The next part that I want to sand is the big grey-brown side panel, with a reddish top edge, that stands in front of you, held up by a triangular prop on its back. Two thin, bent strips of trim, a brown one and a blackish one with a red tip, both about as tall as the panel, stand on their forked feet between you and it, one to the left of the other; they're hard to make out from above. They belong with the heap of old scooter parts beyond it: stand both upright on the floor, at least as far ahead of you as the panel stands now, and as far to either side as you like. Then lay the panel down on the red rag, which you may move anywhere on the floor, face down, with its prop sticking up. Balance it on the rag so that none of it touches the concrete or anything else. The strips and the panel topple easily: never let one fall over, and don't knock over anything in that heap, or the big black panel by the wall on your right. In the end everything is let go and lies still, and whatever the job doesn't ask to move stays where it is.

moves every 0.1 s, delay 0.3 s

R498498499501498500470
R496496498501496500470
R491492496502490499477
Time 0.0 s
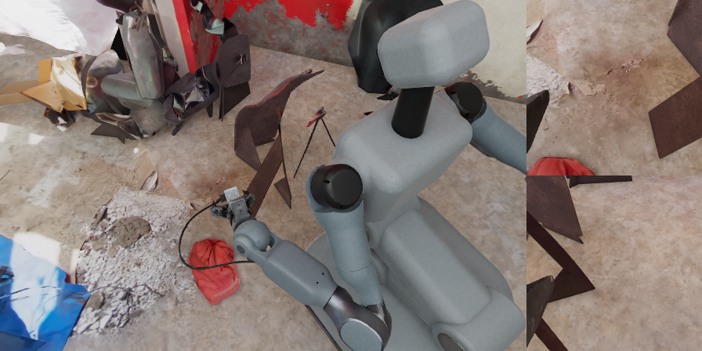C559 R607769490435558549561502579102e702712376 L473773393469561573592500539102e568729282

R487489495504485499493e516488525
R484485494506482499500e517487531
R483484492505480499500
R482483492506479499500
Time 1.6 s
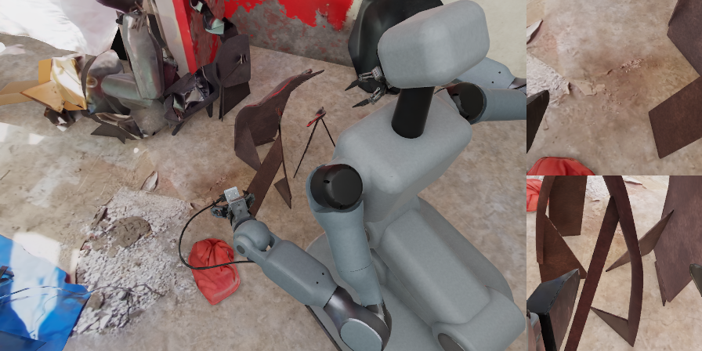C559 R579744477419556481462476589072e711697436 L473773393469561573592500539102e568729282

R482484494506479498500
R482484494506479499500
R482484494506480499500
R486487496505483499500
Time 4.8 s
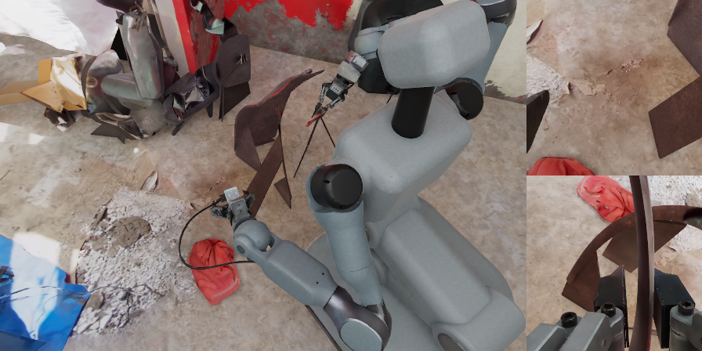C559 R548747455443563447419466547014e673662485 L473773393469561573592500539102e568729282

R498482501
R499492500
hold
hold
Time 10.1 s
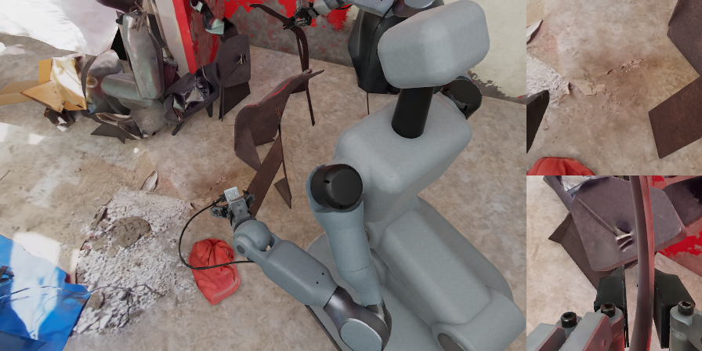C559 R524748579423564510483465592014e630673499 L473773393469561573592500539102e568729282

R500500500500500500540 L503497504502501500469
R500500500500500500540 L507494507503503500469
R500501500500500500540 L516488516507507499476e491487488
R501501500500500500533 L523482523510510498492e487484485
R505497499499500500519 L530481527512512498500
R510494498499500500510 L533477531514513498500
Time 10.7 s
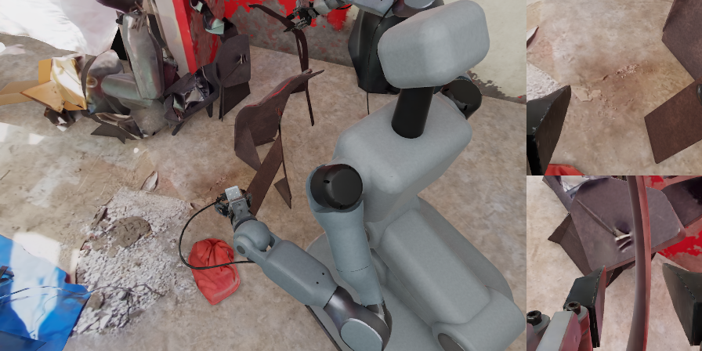C559 R524747579423563511484465592052e630673499 L476769397472556578594497535072e567729281

R522483498 L534475534515514497500e485504498
R530475496 L533474534515515498500e479507500
R539468495 L533475533515515498500
R541466492 L533474534515514498500
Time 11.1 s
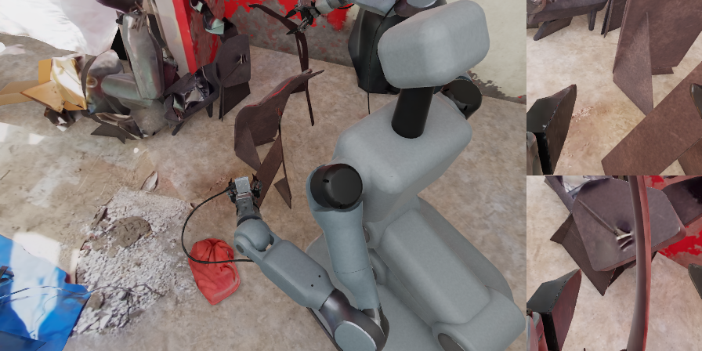C559 R528745578423563510484466592070e635670498 L489759409490539591598490516071e563728279

R536470493 L532475534515514498500
R529475494 L532475533515514498500
R519485494 L526479528512511498500
R513490497 L522482523510509498500
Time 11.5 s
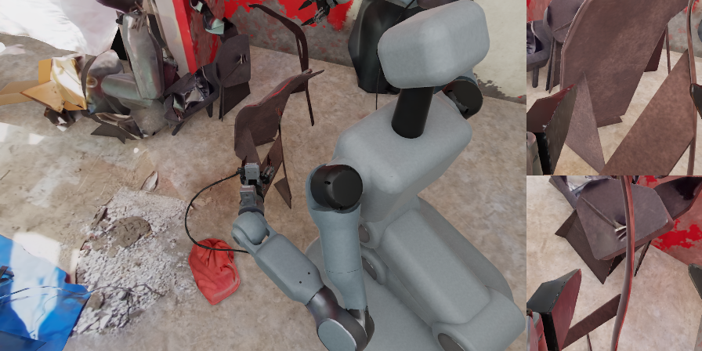C559 R545731576423563510484465592070e649663495 L504747424513516598599487490071e554734282

R506497497 L516488516507507499500
R503500499 L510494510504504499500
R502501500 L504498504
R502502500 L502499501
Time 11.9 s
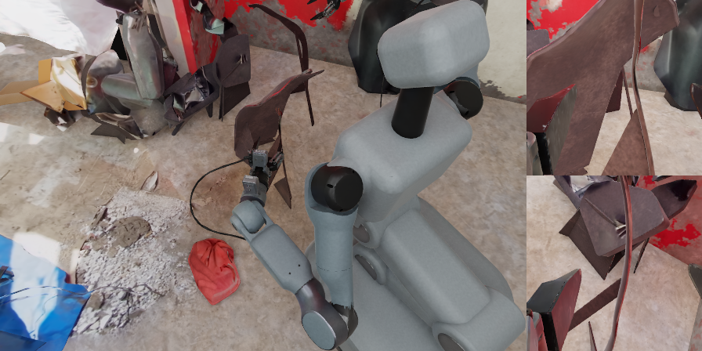C559 R549727576423563510484465592070e654661493 L511741432524504597597487477071e548740286

R502502500
R502501500
hold
hold
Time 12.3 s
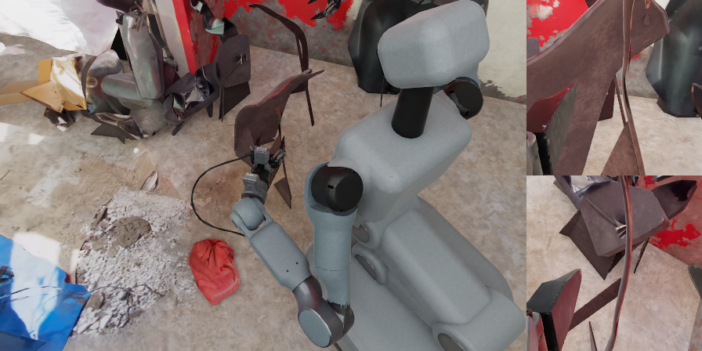C559 R549727575423563510484465592070e655661493 L512740433525503597596487476071e547741287

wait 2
L502500507
L503500514
L507500528
L510500539
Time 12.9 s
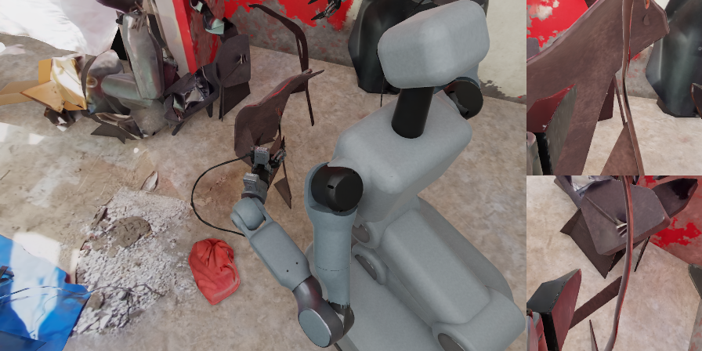C559 R549727575423563510484465592070e655661493 L513740434525503597596487476071e546742289

L512499542
L511499540
L508500532501500500479
L507500526501500500479
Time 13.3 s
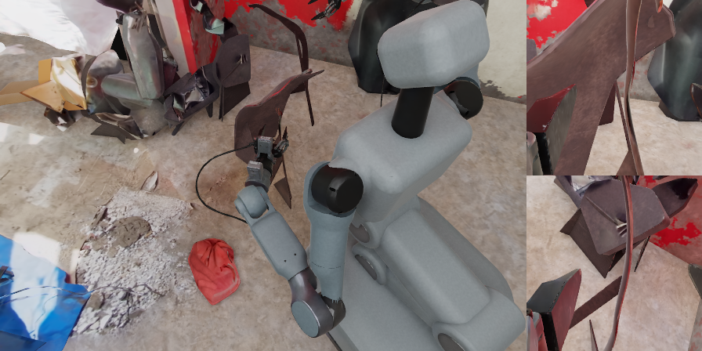C559 R549727575423563510484465592070e655661493 L516741447525503597596487476071e542748295

L504501517500500500469
L502500511500500500480
L500501505500499500460
L500501502500499500461
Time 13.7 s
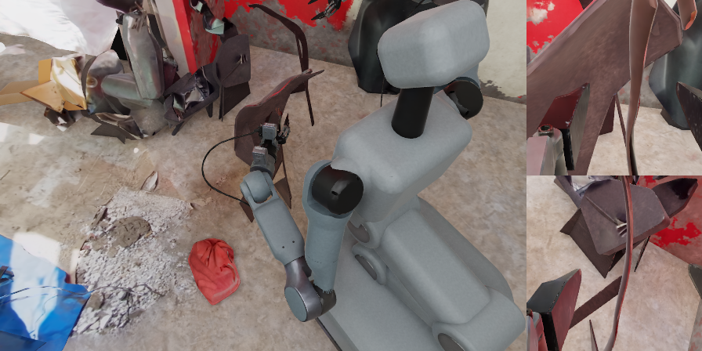C559 R549727575423563510484465592070e655661493 L519741458525502597596487476043e539755304

L499501500500500500471
L499501500499500500490
L499501500499500500491
L499501500500500500491
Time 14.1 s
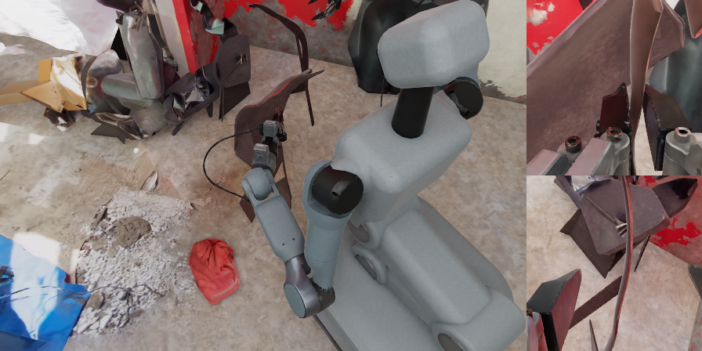C559 R549727575423563510484465592070e655661493 L519741459524502597596487476009e539755305

hold
L499494500
L500487500
L500477500
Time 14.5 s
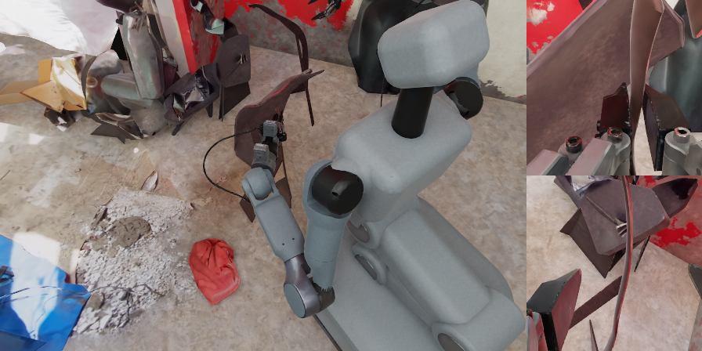C559 R549727575423563510484465592070e655661493 L519741459524502597596487476009e538756306

L500470500
L499479500
L499490500
L499497500
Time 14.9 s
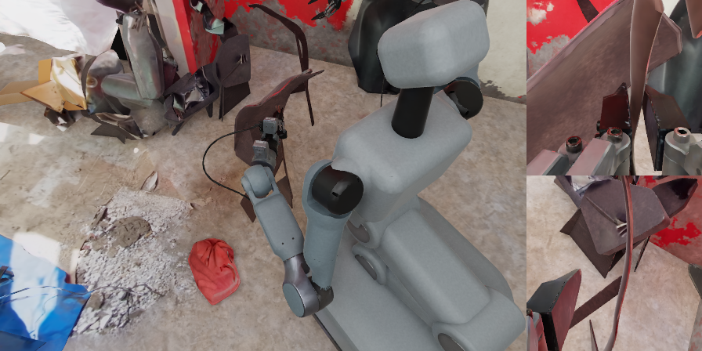C559 R549727575423563510484465592070e655661493 L519734459524503597596486476009e537756306

L499498500
L499498500
L500498500
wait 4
L493500500
L486500499
L468502499499501501491
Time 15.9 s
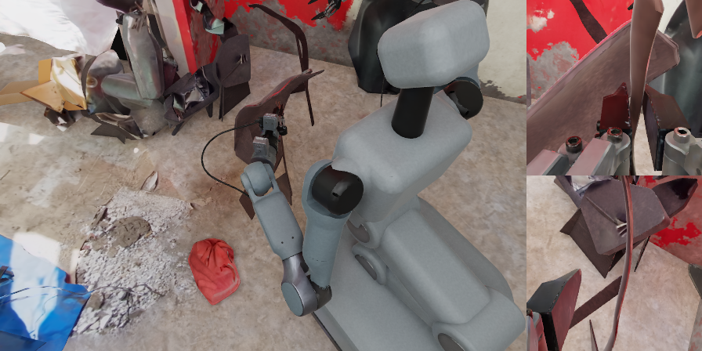C559 R549727575423563510484465592070e655661493 L519732459524502597596487476009e536756307

L455502498
L438503498499500501491
L433504498499501500491
L427504498499501500491
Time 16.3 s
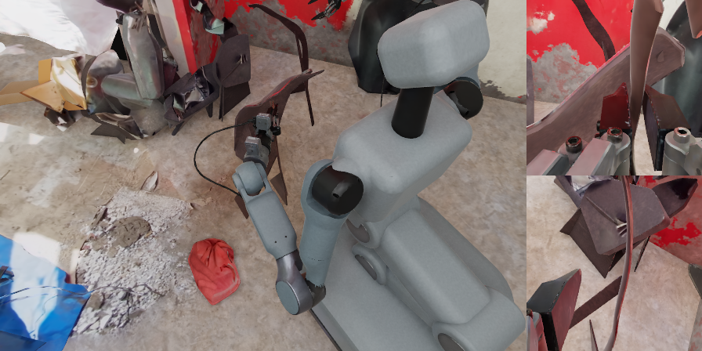C559 R549727575423563510484465592070e655661493 L506731458527502596596488474009e527756310

L427503498
L427504500
L428504502500500499491
L429503508500499499491
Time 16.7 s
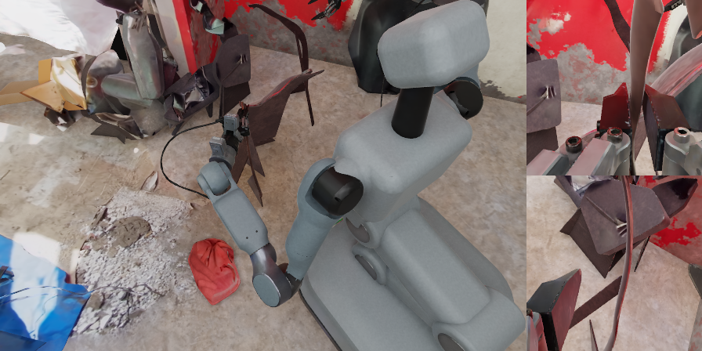C559 R549727575423563510484465592070e655661493 L480731457529503596595488471009e511753316

L429504514499497499491
L433504521499496499491
L435504525499495499491
L439504531499493499491
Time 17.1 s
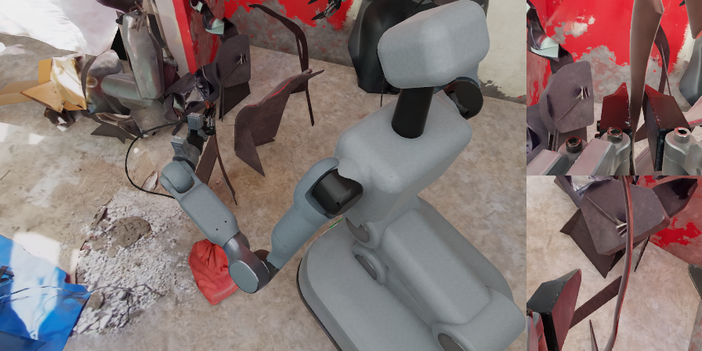C559 R549727575423563510484465592070e655661493 L456731460528502596595488472009e497749325

L440504535499492499491
L445505538500492499491
L447509539500492499491
L456514533499493498491
